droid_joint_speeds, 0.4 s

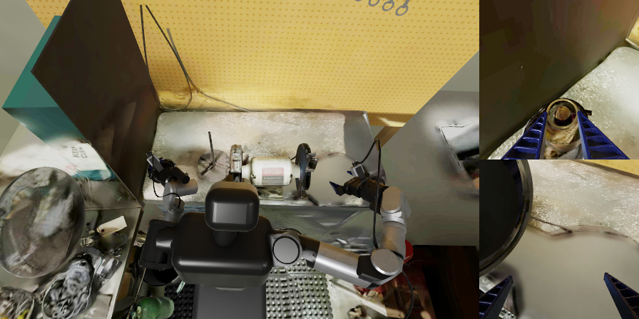R joints 59 -86 -56 -89 33 -59 19, 337 -501 175, 66 42 -62, 53 -85 -1, 103. L joints -15 11 -6 -141 -40 102 52, 394 366 132, 64 64 -42, 72 -70 4, 35. Camera -156 -41 1256, 46 0 -89, 3 -100 2

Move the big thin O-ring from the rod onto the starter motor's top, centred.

[0.00, 0.00, 0.00, 0.00, 0.00, 0.00, 0.00, 0.00, -0.01, 0.00, 0.00, 0.01, -0.02, 0.01, 0.00, 0.55]
